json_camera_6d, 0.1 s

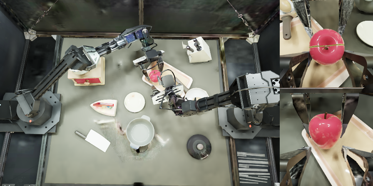R 90 -44 1017, -33 -55 76, 92 -37 14, 53. L 72 -81 1034, 29 89 34, -93 35 -11, 54. Camera 1001, 0 -28 -96
{"right": {"position": [0.090, -0.044, 1.017], "rotation": [-0.206, -0.746, -0.633, 0.920, -0.369, 0.136], "gripper": 0.053}, "left": {"position": [0.072, -0.081, 1.034], "rotation": [0.216, 0.289, -0.933, -0.931, 0.349, -0.108], "gripper": 0.054}}

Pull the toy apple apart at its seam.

{"right": {"position": [0.092, -0.042, 1.020], "rotation": [-0.218, -0.744, -0.631, 0.918, -0.376, 0.126], "gripper": 0.054}, "left": {"position": [0.073, -0.086, 1.030], "rotation": [0.220, 0.291, -0.931, -0.927, 0.358, -0.107], "gripper": 0.054}}
